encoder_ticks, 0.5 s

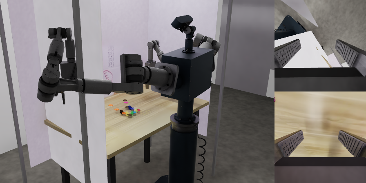R joints -61 81 118 -106 19 139 -2, 450 -411 93, -2 0 -100, 1 -100 0, 81. L joints 21 13 -56 -106 70 -111 -8, 277 505 311, 1 0 -100, 66 75 0, 81. Camera -717 1386 840, 55 -76 -34, -81 -58 0
1352,2968,3394,846,2259,3634,2025,81,2285,2201,1414,846,2845,783,1959,81

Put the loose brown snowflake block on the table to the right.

1376,2991,3356,894,2235,3584,2032,45,2285,2201,1414,846,2844,783,1959,81
